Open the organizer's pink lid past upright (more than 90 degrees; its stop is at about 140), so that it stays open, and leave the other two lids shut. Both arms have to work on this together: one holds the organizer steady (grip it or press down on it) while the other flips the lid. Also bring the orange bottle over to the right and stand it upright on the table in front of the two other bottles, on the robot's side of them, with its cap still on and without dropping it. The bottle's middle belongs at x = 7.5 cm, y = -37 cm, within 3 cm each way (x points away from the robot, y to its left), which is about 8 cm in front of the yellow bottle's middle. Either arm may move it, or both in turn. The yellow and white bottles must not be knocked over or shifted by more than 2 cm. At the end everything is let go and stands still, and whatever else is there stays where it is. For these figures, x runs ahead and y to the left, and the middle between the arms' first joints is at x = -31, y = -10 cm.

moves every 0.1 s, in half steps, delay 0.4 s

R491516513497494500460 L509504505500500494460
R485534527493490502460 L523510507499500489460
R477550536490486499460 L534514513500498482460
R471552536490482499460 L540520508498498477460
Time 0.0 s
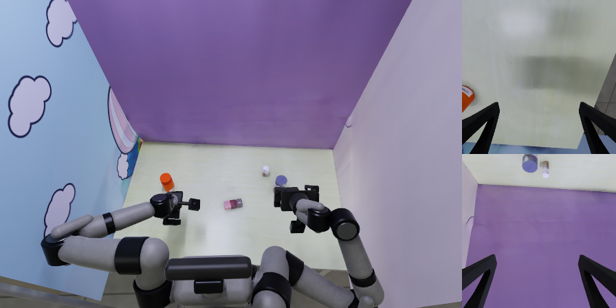C555 R544699357499563578400501498089e585715270 L437766360501600502501502400089e383679305

R469554539490480499460 L542520510498500477461e505508515
R482532524496488499475 L528516501498500487476e508496512
R480532520494490498495 L529508506499500489500
R475544529492486501500e510474516 L539506513502500483500
R470562535489482501500e512466523 L542512518503500479500
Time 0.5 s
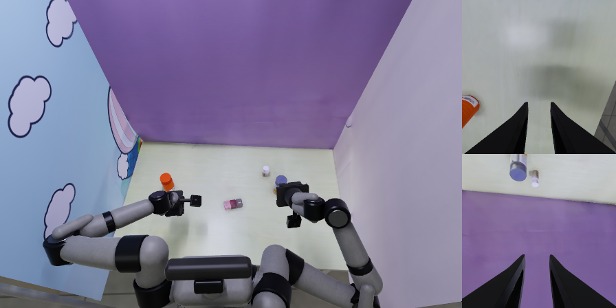C555 R540709365490569572401499487016e587713274 L442768363512599503504503400014e382682305

R481540518492490501500 L530516502497500485500
R484540518492490501500 L530514502497500485500
R479548527493486502500 L538512509500500482500e505510512
R473562532490484502500 L543516511500500479500e508516515
R481534518494490500500 L531514501498502487500
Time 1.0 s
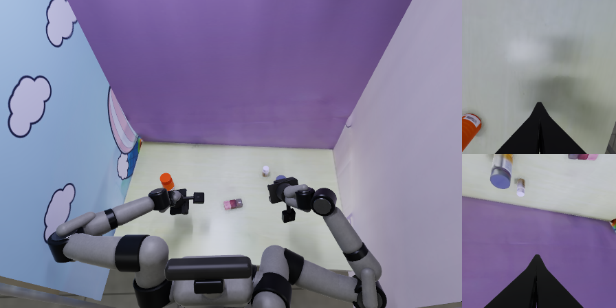C555 R533720371481574565404499473000e589708280 L448771366523597505506503400000e383684308

R481540516493490499500 L532508506499500486500
R478550523492486501500 L538510511500500482500
R472568523487482502500 L542516513501498477500
R483540514493490502500 L533512502499500486500
R484540513494490500500 L531512503499500486500
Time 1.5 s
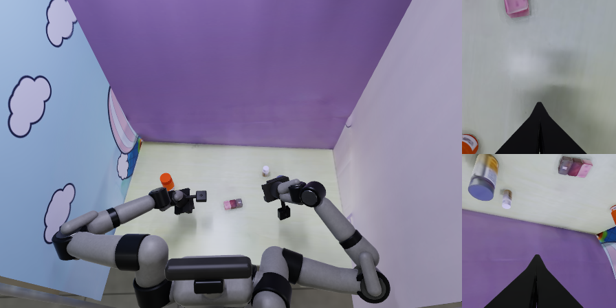C555 R528731376474578557407496463000e591703286 L453773369535594505507503400000e384687310

R476554516493486502500 L536510510500500482500
R470572516489482501500 L542514513498498477500
R481544510492490501500 L531512503497500485500
R482544508493490499500 L533510505500500484500
R477556512493488502500 L538510511501498480500
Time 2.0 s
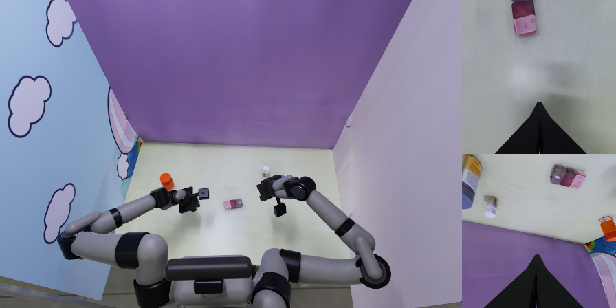C555 R523742380467581548412492452000e591697294 L459776373546589507508504400000e384692311

R471574509490484499500 L542514513500498479500
R482548503493490499500 L531510503499500486500
R482546503e487478534 L533506505500500484500
R478556507e484480537 L538506511501498480500
R472564502 L541512511500498479500
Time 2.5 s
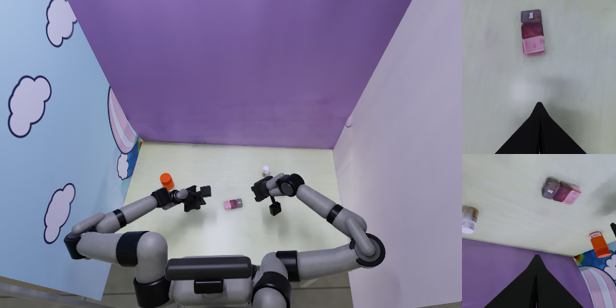C555 R517756382461584537419488443000e588691305 L466779376557582509511503401000e385698313

R477538502 L533510502497500485500
R487540500 L529506504498500487500
R490536505e482480530 L529502506500500487500
R489536504e480474536 L527504505500500487500
R490524499 L524504500499500489500
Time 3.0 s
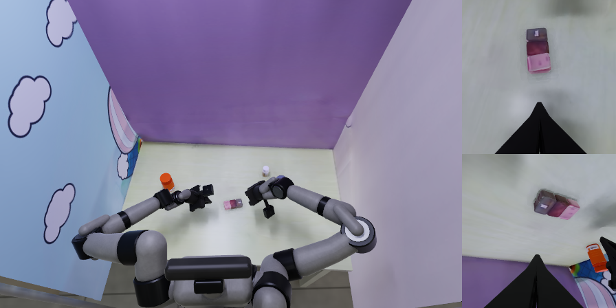C555 R511769383460585533421486440000e584687314 L472782379567574510512502401000e387705314

R485512505 L520502501498500490500
R492516503e485484521 L519500503499500492500
R493516502e483480523 L518500500499500492500
R496510502 L515500497498500493500
R489506501 L515500497498500493500
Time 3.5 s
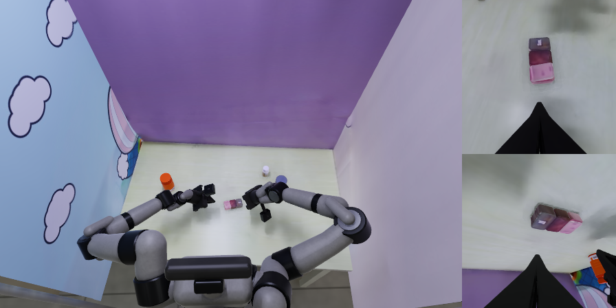C555 R509777382460586533420486441000e580685320 L475783381572569511513502401000e389709315

R490508499 L516498500500502494500
R492510501e483484520 L517498499500502494500
R493508502e480478520 L514498499
R497504500 L511498499
R493496499 L510498498
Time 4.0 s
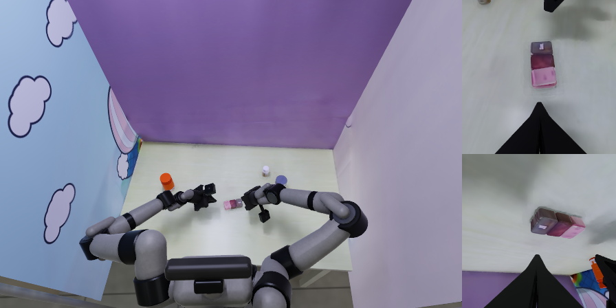C555 R509780383461586534421487441000e578683324 L477784382574567511514501401000e389711315

R495500496 L510496498
R495500496 L510496495
L508496497
L507498498
L507498498
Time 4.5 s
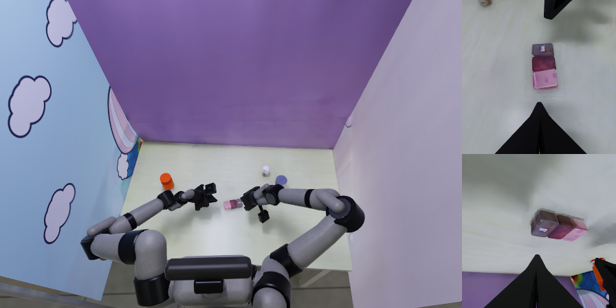C555 R508781383461586535420488441000e575681327 L478784382574566511514501401000e390712315

L504498498
hold
hold
R492504503 L501504496500496500500
R482508506 L502510489500494500500
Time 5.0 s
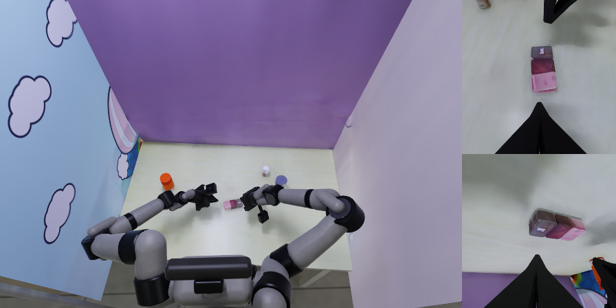C555 R508781383461585535420488441000e575681327 L479784382575565511514501401000e390712315

R472520508 L506522481500490500500
R467526514e462502538 L504530477499486502500
R480522511e467494532 L502528476496490502500
R492524506 L503524481497492500500
R502528507 L499522492499492502500
R500530506 L503524487499492502500
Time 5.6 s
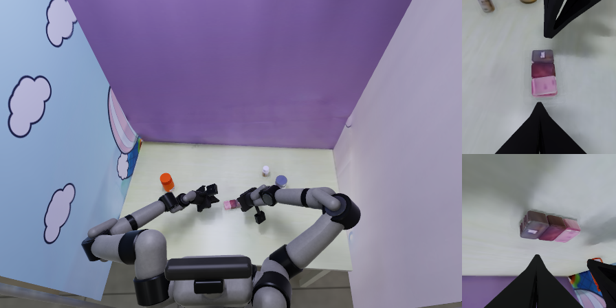C555 R503784383459585534421486441000e573682329 L480784381575564516518503402000e390714314

R497524503 L503522487497494503500
R502514507e487500512 L505520488499494502500
R503510508e488496511 L507516492499494502500
R505510504 L507516492
R500506506 L508516494499496502500
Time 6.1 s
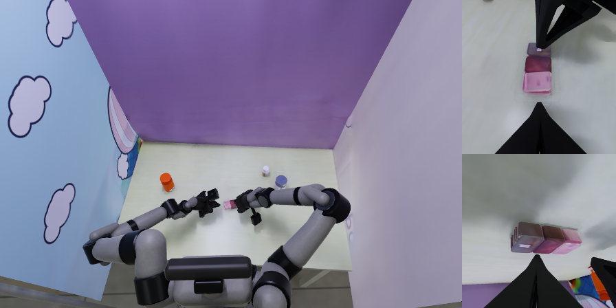C555 R500790383460585533421485441000e568683334 L481789378574564520525501403000e390717313

R503506508 L505516494
R505508507 L502520491500494503500
R505508504 L501518493
R505508504 L501514493
R506508502 L500508494
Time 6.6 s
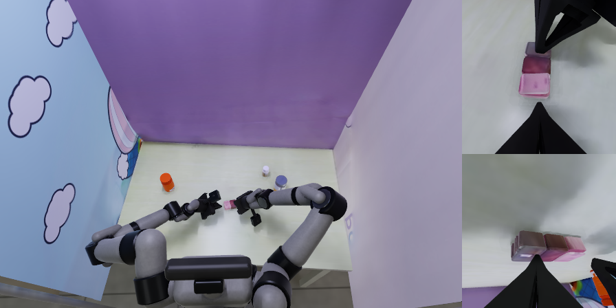C555 R501792383460585534420486441000e566684336 L483791378574563523528501404000e391719312

R504506501 L498508496
R504506501 L497508497
R504506501 L498506499
R504506501 L498504499
R504506501
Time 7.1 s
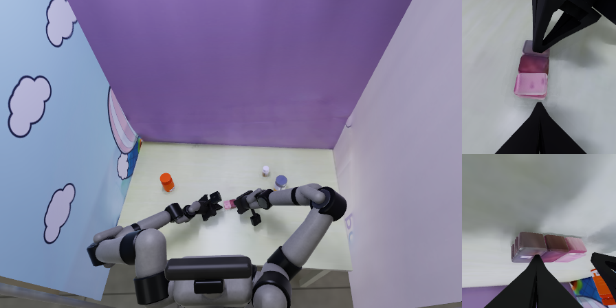C555 R500792384460585534420486441000e566685336 L483793377574563524531501405000e392720312

R504506498
R504506498
R504506498
R504506498
R504506498
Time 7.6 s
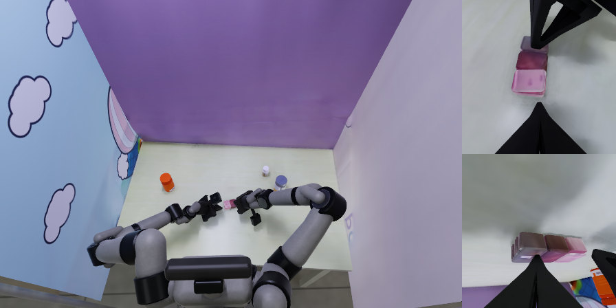C555 R500792384460585534421486441000e566685336 L483794377573564524531501405000e392720312

R503506500
R504506498 L507508504
R504506498 L515514507
R504506498 L519512506
R504506498 L519504503
R504506498 L511494502
R504506498 L510486501
R503506497 L509472505
R503506497 L508462507
R503506497 L495466503
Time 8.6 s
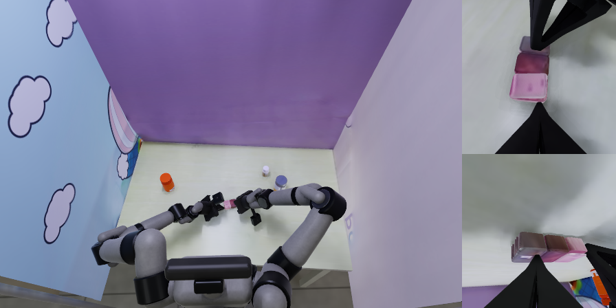C555 R501792384460585535421486441000e566685336 L485796378572565525531502405000e394722313

R503506497 L479480497
R503506497 L485504493
R503504497 L495522493
R501504496 L518510500
R503504497 L533498502
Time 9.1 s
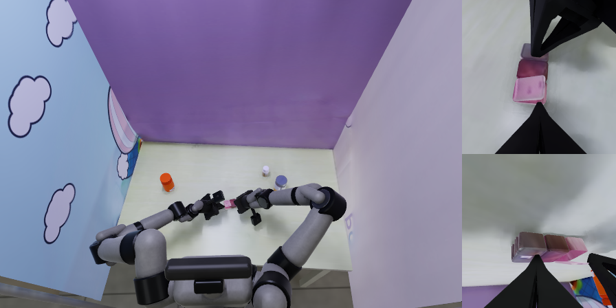C555 R501792384460585535421487441000e566685336 L485792378572565525531502405000e393721313

R503504497 L529482509
R503504497 L517478514
R503504497 L509472523
R503504497 L508466531
R501504498 L506468539
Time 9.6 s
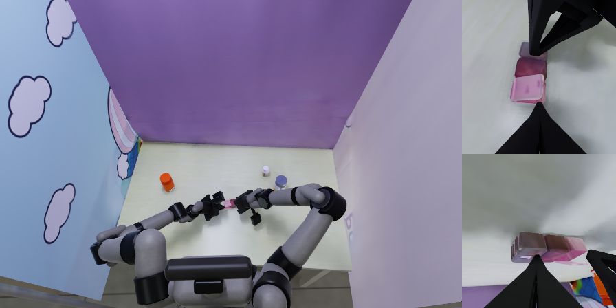C555 R501792384460585535421487441000e566685336 L486794378572565524531501405000e393722313

R501504498 L505474544
R500504497 L497484543
R500504497 L493490539
R500504497 L483484523
R501504496 L474474506
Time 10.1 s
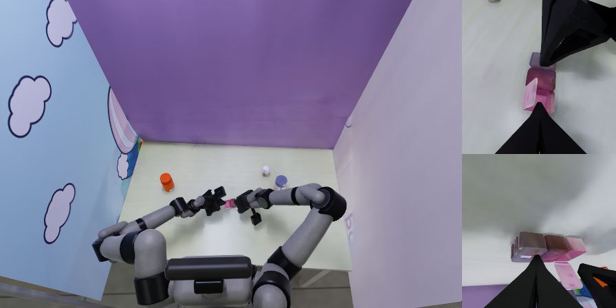C555 R501792385460585535420487441000e566685336 L487790383572565525531502405000e395721316

R501504496 L463438481
R500504497 L458406469
R500504497 L473430482
R501504496 L480478499
R500504497 L492504501
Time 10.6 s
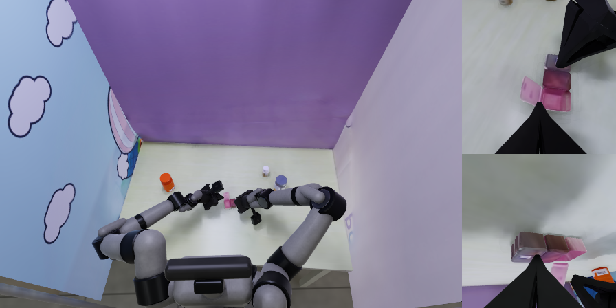C555 R501792385460585535420487441000e566685336 L484786386572565524531500405000e394719317

R501504498 L496502499
R500504497 L496502499
R501504496 L496502499
R501504496
R500504497
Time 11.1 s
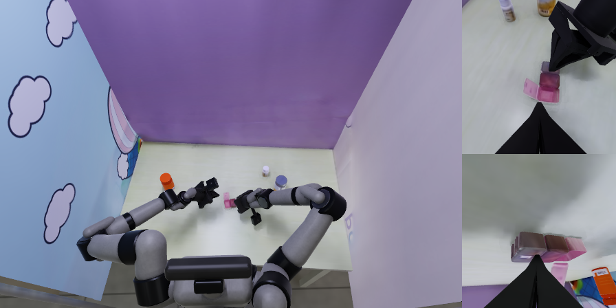C555 R501792385460585535420487441000e566685336 L480774384573564525530503405000e388710314

R501504498
R501504498
R501504496
R501504496
R500504497
R503486497 L496492502502504507540
R507468495 L492486501504508514540
R515444495502504501500 L482476503509516521540
R520422507507510501500 L479466506512520523540
R519430511507512501500 L479474506509516521540
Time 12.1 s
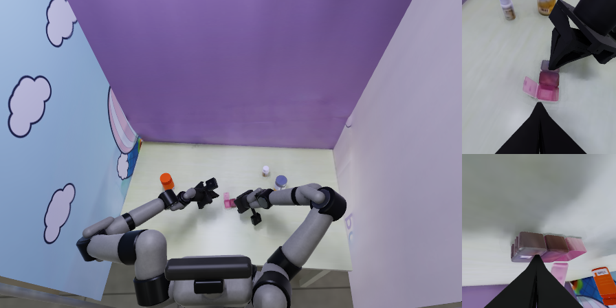C555 R501792385460585535421487441000e567684335 L480775384572565524531502405004e388709314

R522434505507512501500 L478478504510516522535
R531430501507514501500 L473482503510520525518
R524440500506510500500 L476482506510516519506
R526434509510510501500 L472482511510514519500
R536432502508514499500e573540407 L469488505510518525500
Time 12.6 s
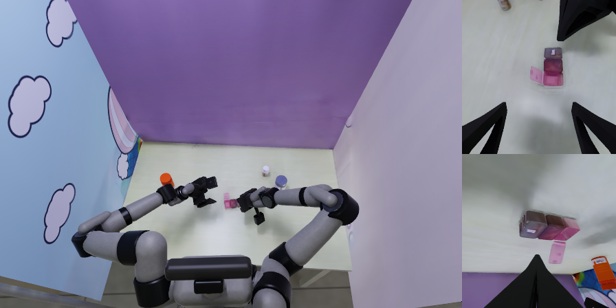C555 R505782383462584538418488445000e572677329 L475771385564575520519510402078e387702315

R527442497507510501500e579584396 L475486505509516521500
R527436505512512505500 L475484510509516521500
R541438496509514502500 L468490509510518525500
R538452496506514505500 L474490509509516521500
R538458490505512504500 L471490512509514521500
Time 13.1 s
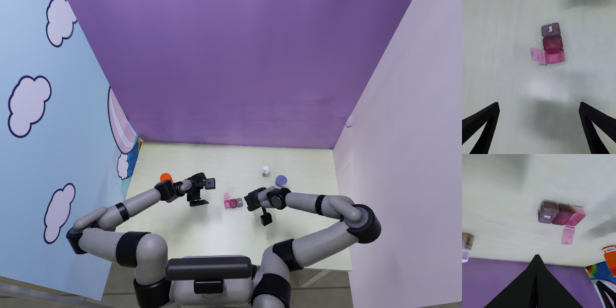C555 R514770380469584544412491453000e582677315 L468768386551584518503519402089e387695316

R543446490507514501500 L467492511510518525500
R538452493507514501500 L475494508510516519500
R539458489506512502500 L472492511510516519500
R546450487507512501500 L468494509510520525500
R541454493507512501500 L472494508509516521500
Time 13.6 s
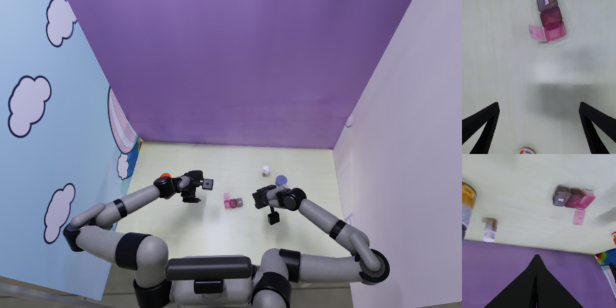C555 R523758379473581552408494461000e591700293 L460767387537591517487524404089e387690316

R542456491507512501500 L474492512509516521500
R549448489507512501500 L467496511510520525500
R545452494507512501500 L474496509509516521500
R545454494507512501500 L478494510507516519500
R555446492508514499500 L468496512510520525500
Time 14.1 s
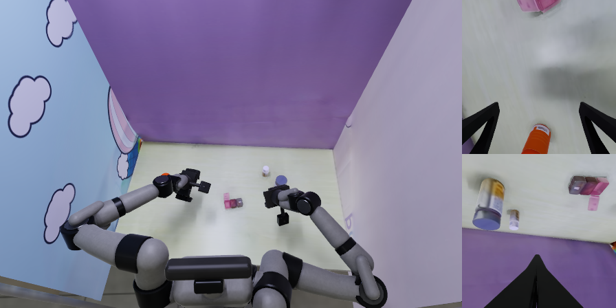C555 R533749376479579557404496471000e590710280 L453766389523595520471527408089e388685316

R549452495508512499500 L475496510509518521500
R548454494508512499500 L477496509507518519500
R553450488508514499500 L470496514510518525500
R549454492510514501500 L475498508509516521500
R549458489507512501500 L479498509507518519500
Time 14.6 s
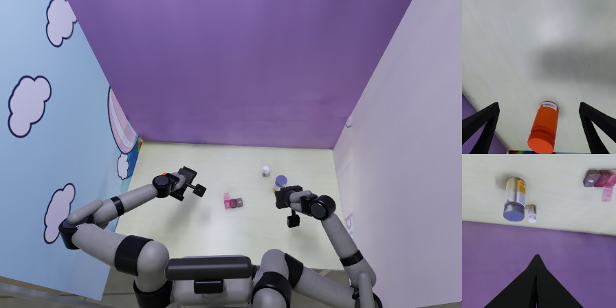C555 R544740373485577562402497480000e587716273 L445767391508597525454525415089e388682316

R554452486508512499500 L473496513509520523500
R552454492508512499500 L475498510507516522500
R547460488507512501500 L479498509509516521500
R554454486508512499500 L477498512509520523500
R550456488508512499500 L477500509506518521500
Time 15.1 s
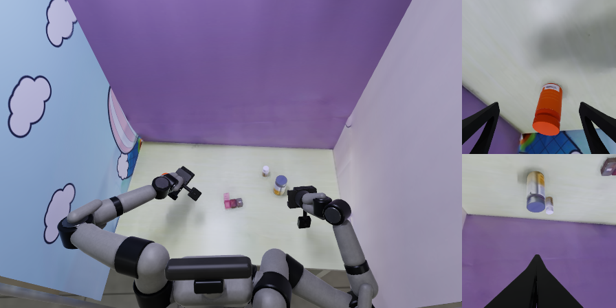C555 R558730370493574567400499491000e584720268 L436767394492595532438520424089e389679315

R547460488508512499500 L478498510507516519500
R546458487508510499500 L480496511509518521500
R549460486507510501500 L479500509507518522500
R526472491504506501500 L492498509505512512500
R519476493506506500500 L496496507505510510500
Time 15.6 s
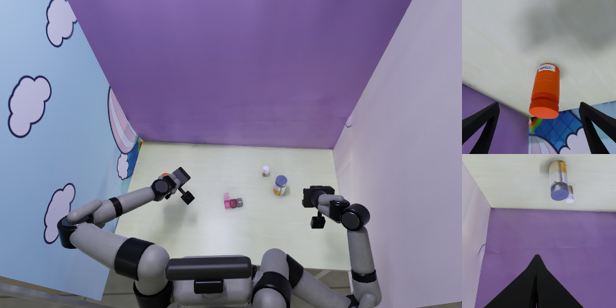C555 R568723367500571570400500500000e583721266 L430767396482591538428514432089e390678315

R521476491504506498500 L493496508504510511500
R525474492504506498500 L493498505504510511500
R519478493 L496498507503510508500
R512480495504502498500 L498498506502508507500
R511478496 L499498504502506507500
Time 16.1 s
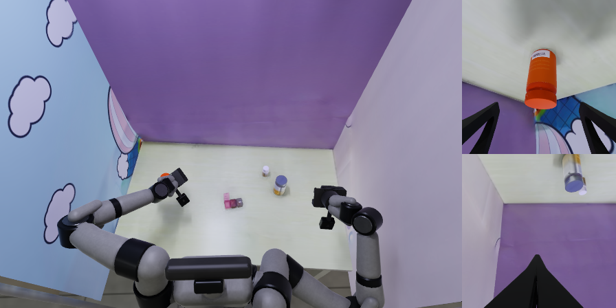C555 R577718365505569572400500507000e583721265 L425768397474586544421507440089e390677315

R511480496 L502496504502506507500
R511482496504502501500 L505498504503508505500
R510482495 L500496506503506505500
R510480495506502500500 L499498504500506506500
R508482497 L502496504502506504500
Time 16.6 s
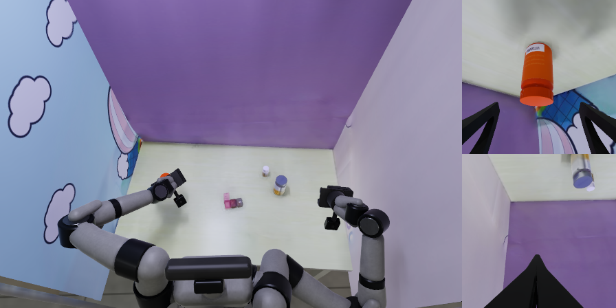C555 R581716364507569572400500510000e583720265 L423768398471584546418503443089e390677315

R504484498 L506496502502506504500
R503486497 L507498501
R503488497 L506496502
R501488498 L507494504
R501488498 L506496502
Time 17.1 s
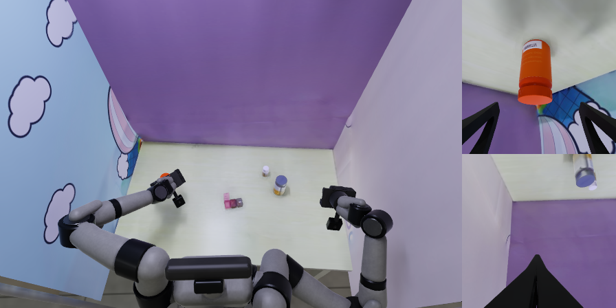C555 R582715363508568573401500511000e583720265 L421768398469582548417501445089e390677315

R501490498 L504500501
R501494498
hold
hold
hold
